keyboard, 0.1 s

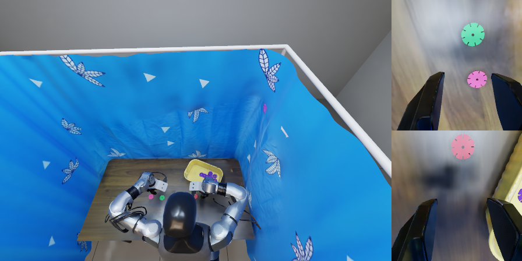R 23 979 324, -17 99 3, 12 -1 99, 42. L -255 979 344, 10 99 -4, -27 -1 -96, 40. Camera 1075, -1 77 64, 100 2 0

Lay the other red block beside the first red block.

R> d2 r1
